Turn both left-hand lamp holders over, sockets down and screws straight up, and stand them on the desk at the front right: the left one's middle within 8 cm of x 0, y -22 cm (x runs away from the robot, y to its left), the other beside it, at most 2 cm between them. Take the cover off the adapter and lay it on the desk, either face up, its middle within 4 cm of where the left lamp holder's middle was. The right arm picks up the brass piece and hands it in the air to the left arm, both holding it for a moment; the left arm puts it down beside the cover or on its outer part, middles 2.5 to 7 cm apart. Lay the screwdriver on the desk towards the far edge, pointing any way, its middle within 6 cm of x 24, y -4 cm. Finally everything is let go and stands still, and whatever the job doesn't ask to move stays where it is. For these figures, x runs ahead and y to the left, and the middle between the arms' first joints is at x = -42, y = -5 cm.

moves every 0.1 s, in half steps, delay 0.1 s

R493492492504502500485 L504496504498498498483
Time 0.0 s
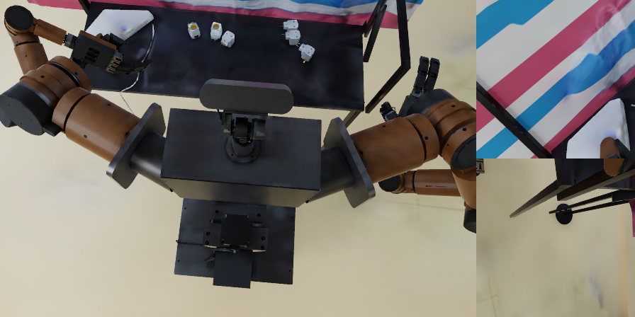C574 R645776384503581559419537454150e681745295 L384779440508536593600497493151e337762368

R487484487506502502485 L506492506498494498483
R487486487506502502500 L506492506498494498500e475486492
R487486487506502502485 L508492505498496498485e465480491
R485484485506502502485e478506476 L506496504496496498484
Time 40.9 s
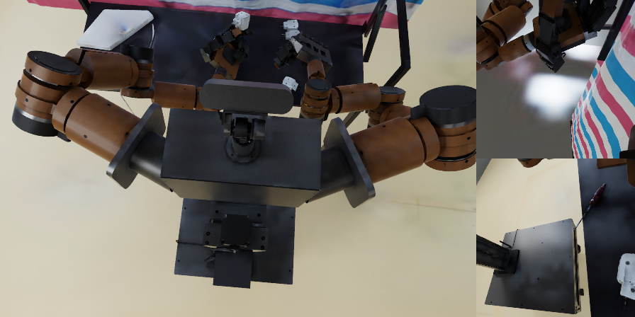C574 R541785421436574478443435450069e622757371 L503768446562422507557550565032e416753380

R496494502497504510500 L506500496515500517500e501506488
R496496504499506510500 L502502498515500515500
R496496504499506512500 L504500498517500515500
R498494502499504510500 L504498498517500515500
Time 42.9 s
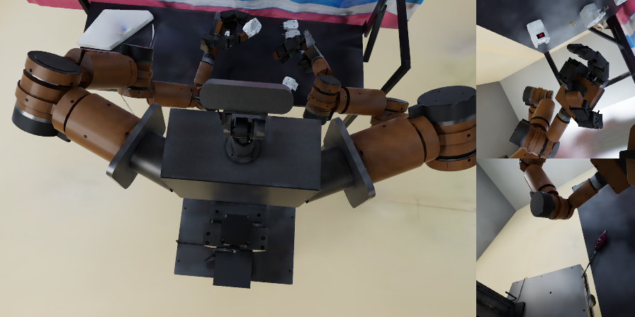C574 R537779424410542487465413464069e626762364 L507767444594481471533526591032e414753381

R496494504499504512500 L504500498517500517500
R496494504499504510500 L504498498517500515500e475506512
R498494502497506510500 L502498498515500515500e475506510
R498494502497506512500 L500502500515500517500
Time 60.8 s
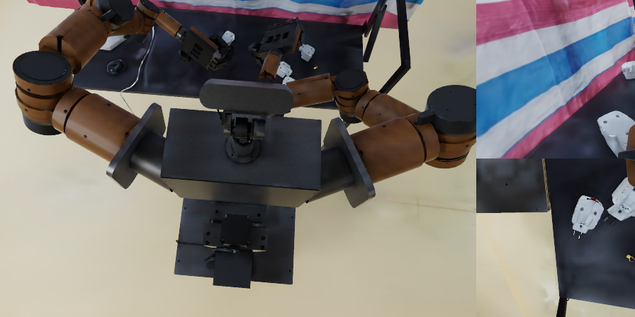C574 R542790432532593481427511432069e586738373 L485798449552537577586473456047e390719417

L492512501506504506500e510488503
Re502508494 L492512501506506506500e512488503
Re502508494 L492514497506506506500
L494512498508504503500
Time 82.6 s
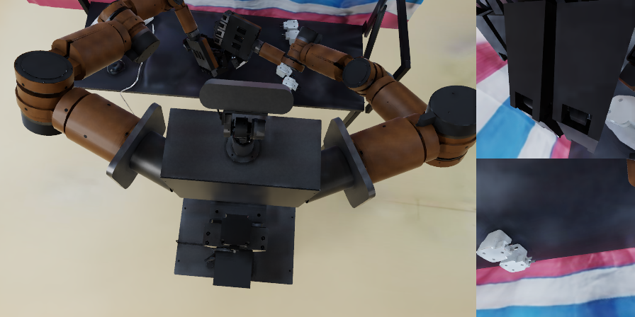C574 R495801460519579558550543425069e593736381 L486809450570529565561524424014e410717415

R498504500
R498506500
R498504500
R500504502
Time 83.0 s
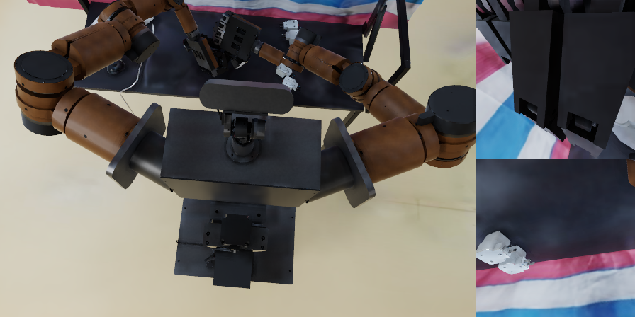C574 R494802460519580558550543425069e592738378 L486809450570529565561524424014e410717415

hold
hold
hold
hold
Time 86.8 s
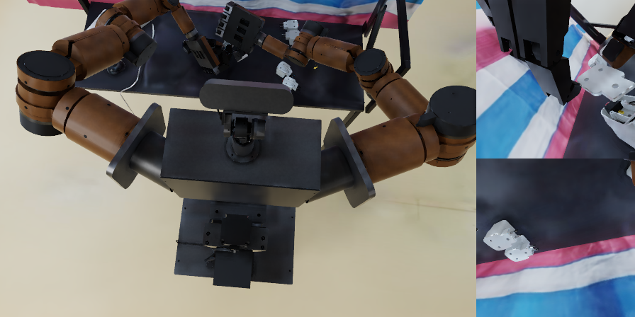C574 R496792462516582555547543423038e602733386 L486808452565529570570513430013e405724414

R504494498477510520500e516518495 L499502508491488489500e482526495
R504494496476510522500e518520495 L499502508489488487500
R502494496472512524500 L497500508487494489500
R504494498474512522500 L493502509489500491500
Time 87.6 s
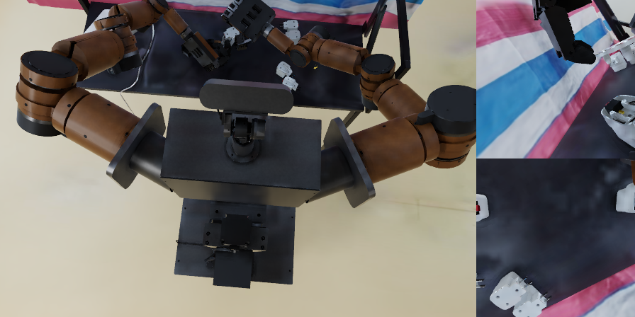C574 R497789461494598520522521405038e608737385 L486808455562527574578492438013e403727415

R502494496477510520500 L498506500496504502530e512500497
R502494496475510520500 L492496495498504500508
R502496498477510518500 L487484489
R502498498485508513500 L489488491
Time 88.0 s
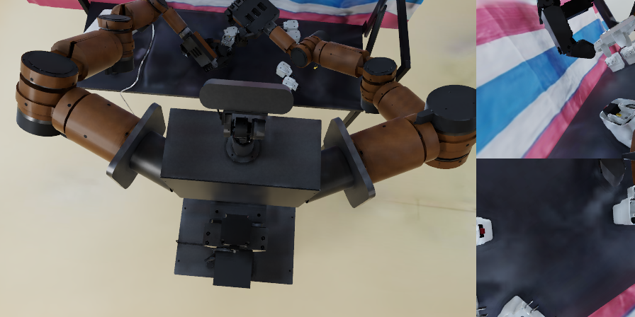C574 R498788460481598505512507401038e609740384 L484808454563529572577492436043e403727416

R502496496485508513500 L490484495500502500500
R500498496489504509500 L490488495502500500500e443530494
R500498498487504511500 L491490491e439538491
R502496500485506511500 L493484492
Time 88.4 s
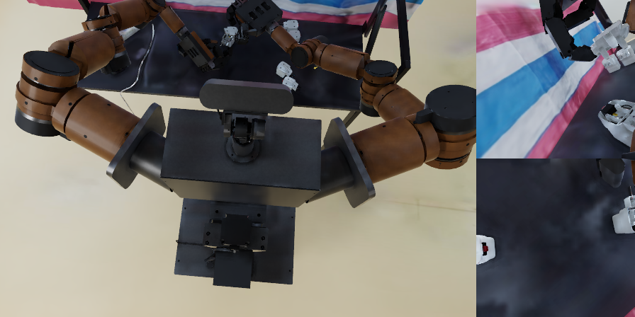C574 R498787459472596495507497400038e610742383 L482805452563530572576493436043e391730417

R502496496483508513500e503520486 L492492495496496496500
R502494494477510520500e505524482 L494490496492494495500
R499494492477510520500 L493484492485492491509
R497494490483508513500 L493478490479488488509
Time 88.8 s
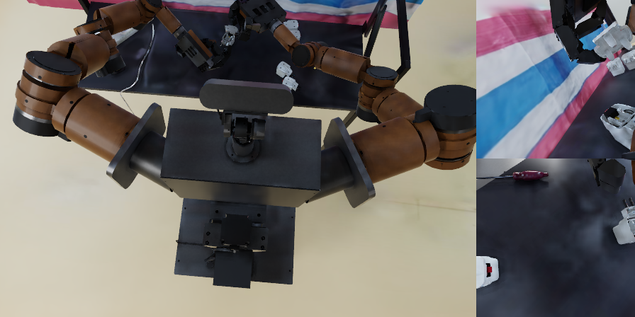C574 R498786459460590484502483401038e611745381 L481802451562531572578486439046e384734415

R498496494489506509500 L493486492485492491500
R497496492489504509500 L493486492485492491500
R497494490487504511500 L493478490481488487500
R497494492491504509500 L493484492483490489500
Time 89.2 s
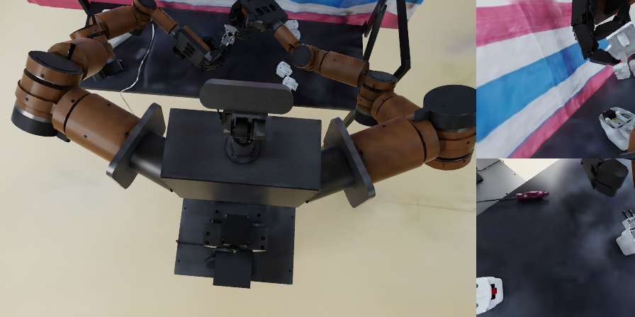C574 R498785457452585477499474404038e612748379 L479798449559536573581472448052e379739413

R497496492491506509500 L491484493483490491508
R495494490487506511500 L491478491481488489508
R497496492489504509500e504500502 L493484490483490489500
R497494492489504509500e506498502 L493484490483490489500
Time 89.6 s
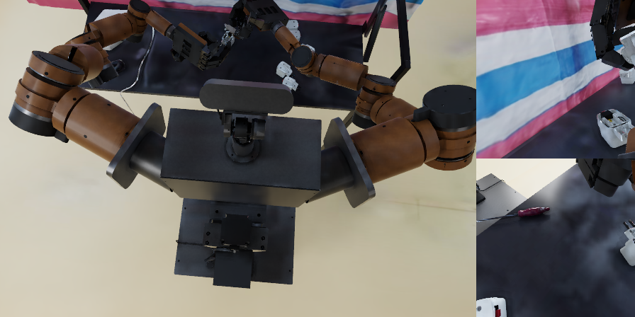C574 R498783455445579472498465406038e612750377 L478793447556541572582459460060e374744409

R497494490489504509500 L491478491479488488500
R497494492491504509500 L493482492483490489500
R497496492489506509500 L493484490483490489509
R495494490487506511500 L491480489479488488509
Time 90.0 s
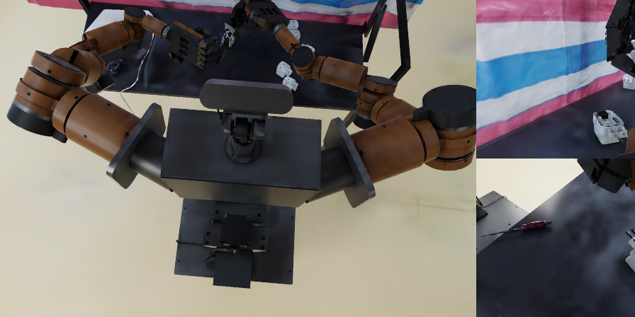C574 R497782454439572468497458410038e612751376 L476789445554547570581447473063e369749404

R495494490491504509500 L493484490483490491500
R497496492491504509500 L493482492483490491500
R497494490487506511500e506498504 L493478490481488487500
R497496492489504509500e507494508 L493484490483490489500
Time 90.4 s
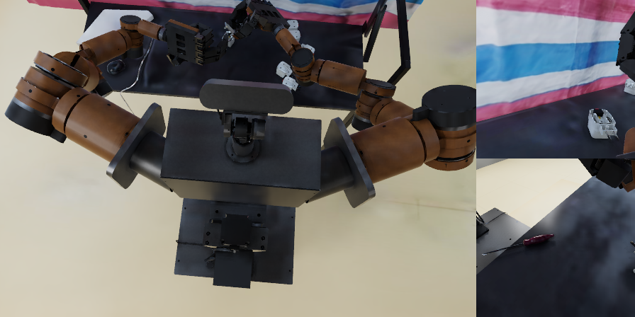C574 R497781452432564465497449414038e612752375 L475784443552552568578438489069e365755398

R497496492491504509500 L493482490481490489507
R497492492487506511500 L493478490479488486507
R495494492489504509500 L495484492485490489500
R497494492489504509500 L499484492481488489500
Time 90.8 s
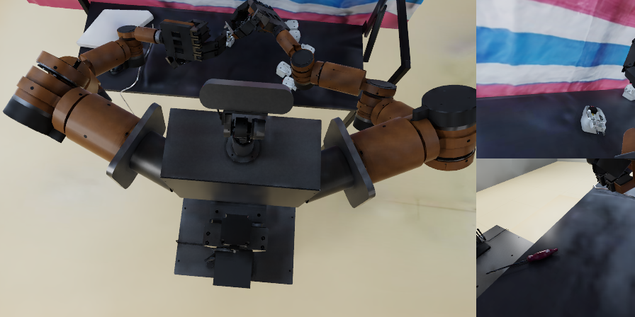C574 R496779450426556462497442419038e613752374 L473780441551557564572431505076e363760389

R497494488485506513500 L501480492475486484500
R495492486483508515500e504498502 L504482494473484484500
R495492486483508513500e504496506 L506482496473484484500
R497492488485506511500 L508482495473484482500
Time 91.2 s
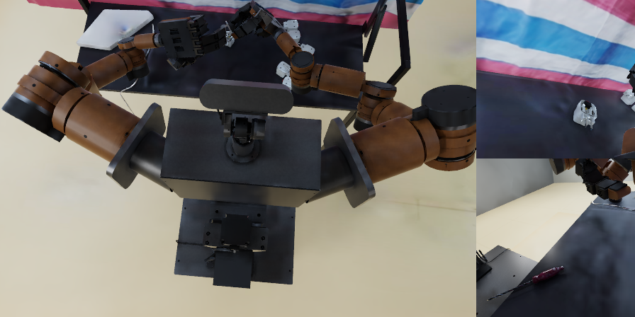C574 R496778448419543461500432426038e613753374 L474776440551563558562426526076e363766379

R495492488485506513500 L508482495473484484500
R495492488485508515500 L508480493473484484506
R495492488483508515500 L508480495473484484506
R495492486483506513500e504496506 L506482496473484484500
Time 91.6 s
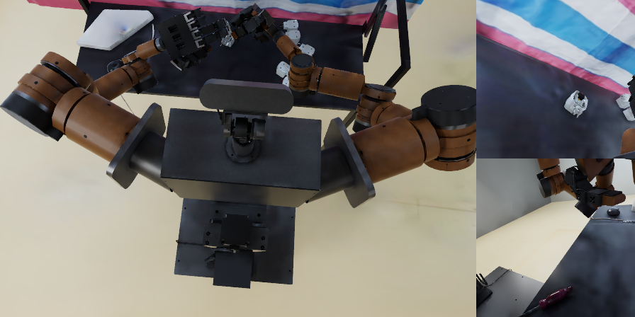C574 R495776446413529461503424435038e613754372 L476771439552569550548427549081e368772367

R497490486483506513500e507494510 L506482496473484482500
R497492490485506513500 L508482495473484482500
R495492488483508513500 L508480495473484484500
R495492486483508513500 L508480495473484484508
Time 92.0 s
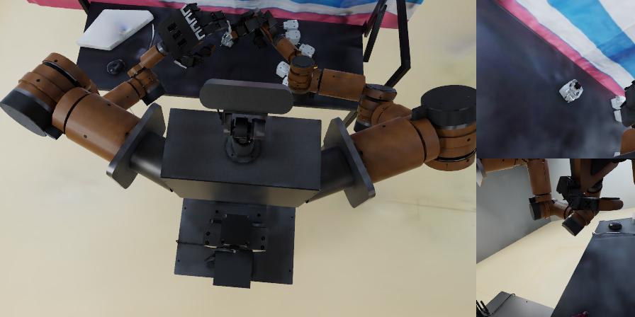C574 R494774443408514463509417445038e613755372 L477767439555572542532435569081e374776353

R495492488485506513500 L508482495475484484508e520504448
R498496494490504507500e507492511 L504490496485492489500e496502480
R497496492492504507500e507490515 L505490492485494491500
R497494492491504509500 L506486498481488489500
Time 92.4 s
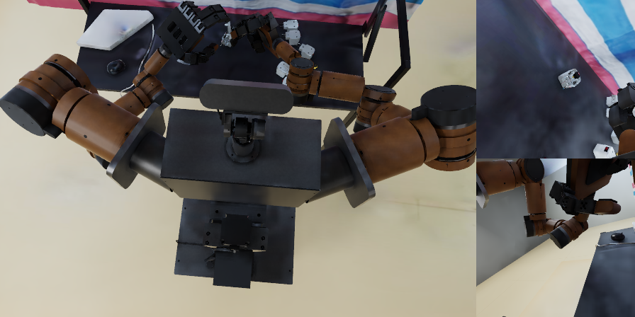C574 R494772441406503467513412454038e613755371 L478764438559573536518445581089e379777344

R497496492491504509500 L504488498483490489500
R497496492491504509500 L504490498485492489500e510498475
R497494492489504509500e503494508 L504488498485490489500e502500480
R497494492489504509500e505492512 L506488494483492491500
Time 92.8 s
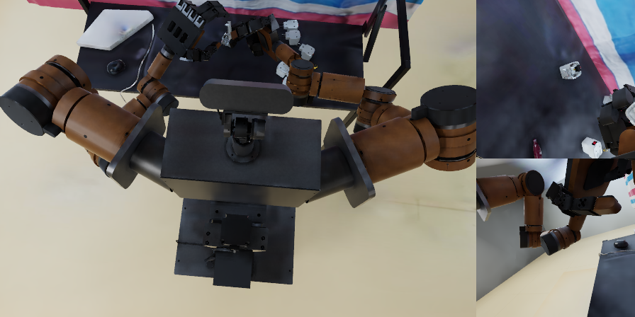C574 R493771440405494470518410460038e613755371 L479762438562572532507455589089e384776336

R498498496494502504500 L504492496489496493500
R498496496494504504500 L502496498496498494500
R498494494490504507500 L502496500496498496500
R497496492491504509500e505494508 L502496498494498496500
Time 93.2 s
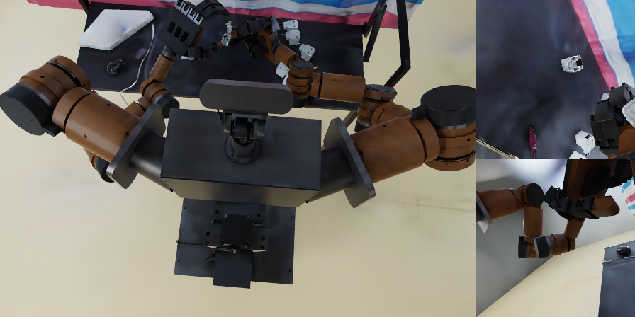C574 R493770439404487474522409465038e613755372 L480760438564571529502461592089e384776334

R498496494494504506500e505492512 L502496498
R498498494496502502500
R498498496492502505500
R498496496492502507500
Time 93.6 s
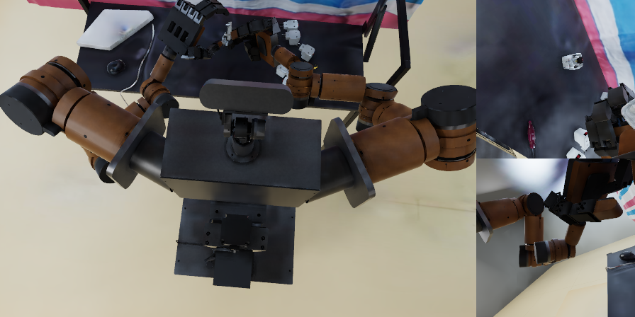C574 R493769437404482477525408470038e614754373 L480759437565571528501463593089e384776333

R500496496494502506500 Le483502509
R500498494494502504500e505492510 Le481504512
R498498496e503488514
R498498498498502502500
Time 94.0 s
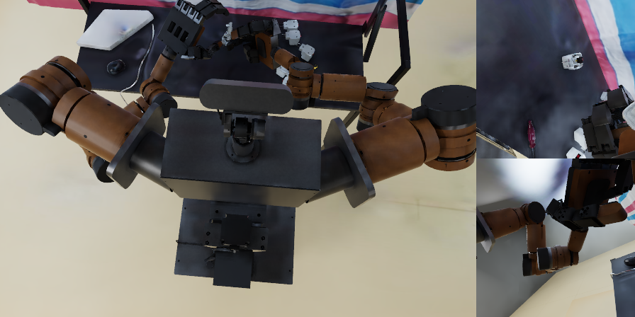C574 R492768436405477480528408474038e614754373 L480759437565571528501463593089e382776334

R498498496494502504500
R498498496494502504500
R500498496496502504500 Le481502514
R498498494496502504500e505490512 Le481502514
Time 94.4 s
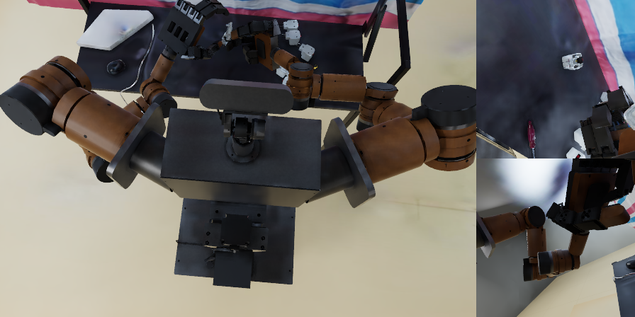C574 R492768436405473482530408476038e614754373 L480760437564571528501463593089e382777335

R498498496494502504500e503488514
R500498498496502502500
R500496498496504504500
R498498496
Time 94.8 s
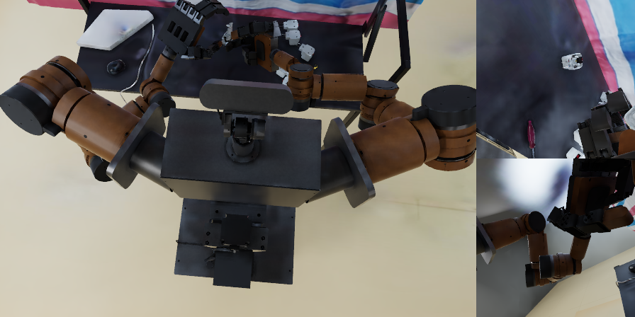C574 R492767435406470485533408479038e614753375 L480759437565571528501463593089e380777336

Re503492508 Le487502511
Re503492510 Le487502509
hold
hold
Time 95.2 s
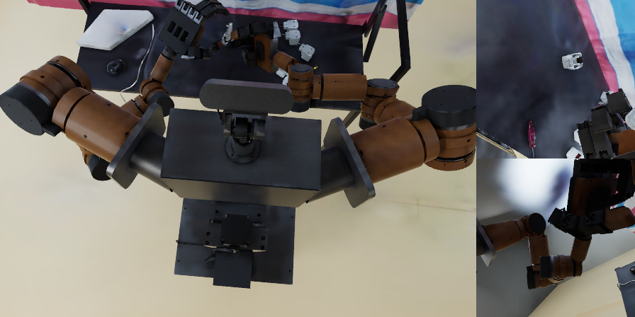C574 R492767435406469486534408479038e614752375 L480759437565571528501463593089e379777337

hold
hold
hold
hold
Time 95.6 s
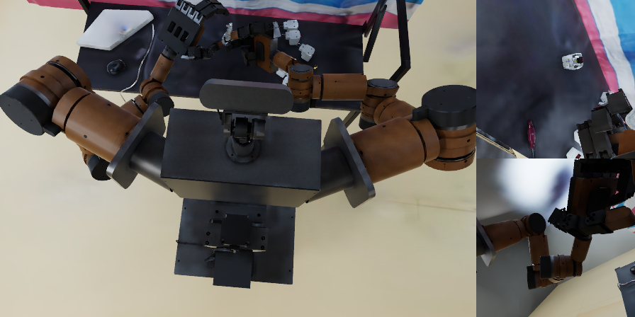C574 R492767435406469486534408479038e614752375 L480760437565571528501463593089e379777337

hold
L504504502
L508508505498500500500
L508508505
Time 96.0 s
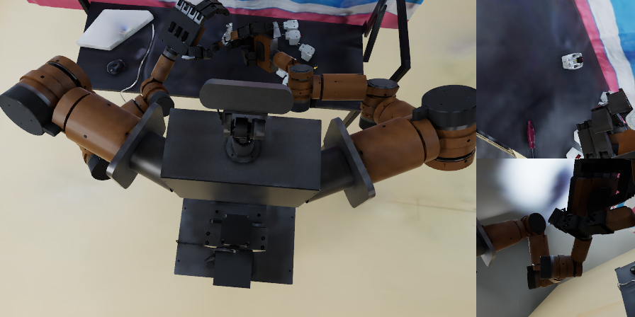C574 R492767435406469486534408479038e614752375 L481760438565571527501463593089e379777338

L508506503498502500500
L508506503e489502519
L506506504e487502519
L506506502
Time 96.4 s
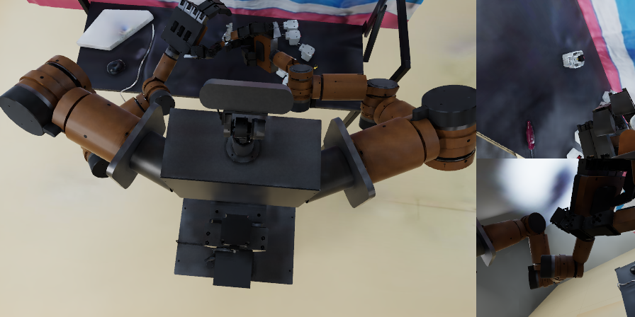C574 R492767435406469486534408479038e614752375 L482762439565572526502464593089e379777340

L504504502
L504504502
L504506502
L504504502e489500515
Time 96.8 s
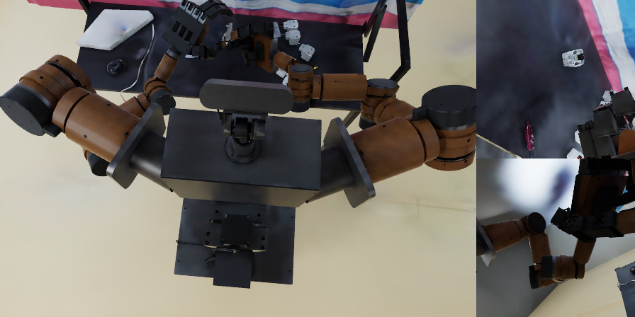C574 R492767435406469486534408479038e614752375 L483763439565572526502464593089e378777342

L504504502e487500517
L504502500500502502500
L502504500
L502504502
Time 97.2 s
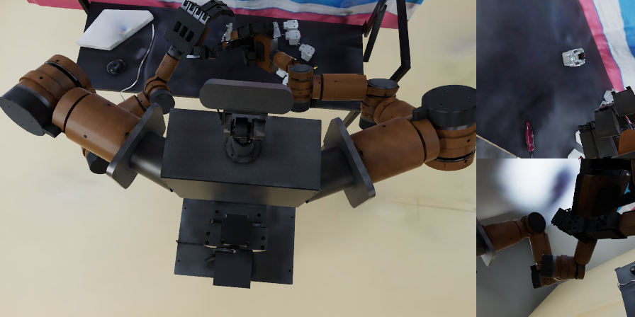C574 R492767435406469486534408479038e614752375 L484763439564572526503464593089e377777344

L504504502
L502502500
L502502500e487500515
L502504502e485500519
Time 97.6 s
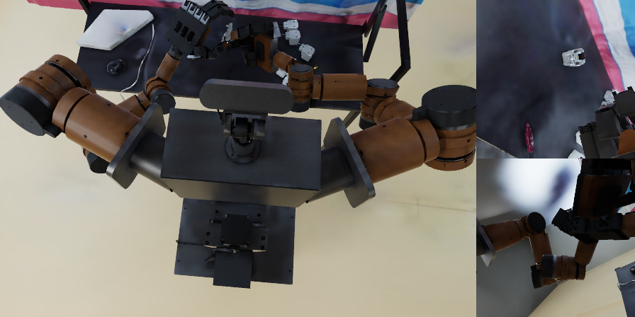C574 R492767435406469486534408479038e614752375 L485764439564572526502464593089e377777345

L504502500
L504504500
L504504502
hold
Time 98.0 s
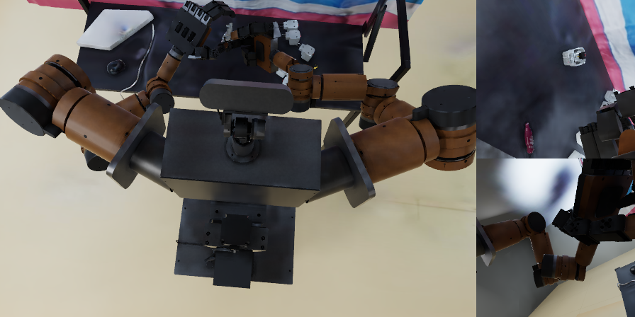C574 R492767435406469486534408479038e614752375 L485765440564572526503464593089e376777347

Le489500513
Le489500511
hold
hold
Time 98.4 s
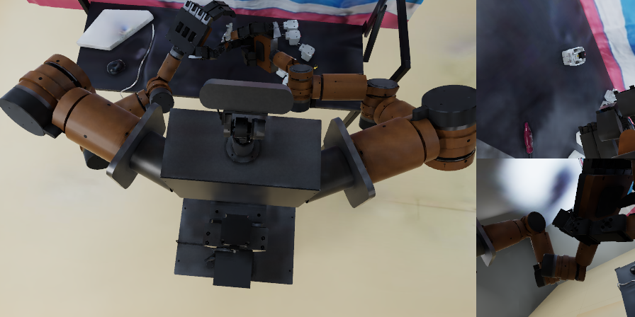C574 R492767435406469486534408479038e614752375 L486765440564572526503464593089e375777349

hold
hold
hold
hold
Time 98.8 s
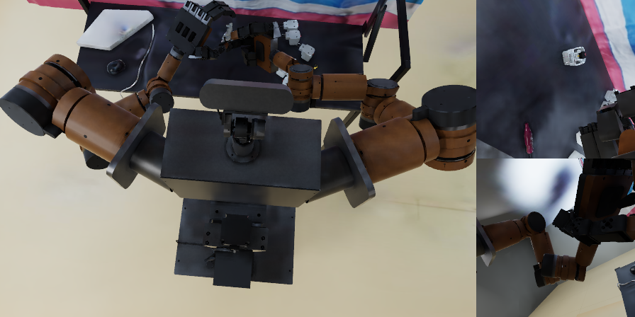C574 R492767435406469486534408479038e614752375 L486765440564572526503464593089e375777349

hold
L500502500500500500480
L502502502500500500480
L504502504
